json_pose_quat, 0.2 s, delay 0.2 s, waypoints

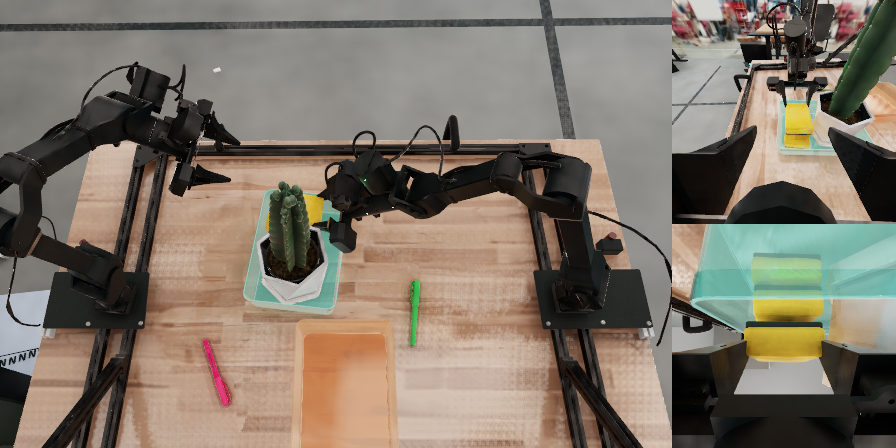R 167 50 94, 9 85 -52, -99 10 1, 61. L 214 214 215, -11 -88 -47, -99 12 0, 79. Camera -317 -10 1010, 45 2 -90, 1 -100 -2
{"right": {"position": [0.167, 0.050, 0.094], "rotation": [0.362, -0.582, 0.649, 0.330], "gripper": 0.061}, "left": {"position": [0.214, 0.214, 0.215], "rotation": [0.387, 0.567, -0.642, 0.342], "gripper": 0.079}}

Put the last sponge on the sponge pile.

{"right": {"position": [0.167, 0.052, 0.085], "rotation": [0.363, -0.583, 0.647, 0.330], "gripper": 0.048}, "left": {"rotation": [0.385, 0.567, -0.644, 0.339], "gripper": 0.080}}
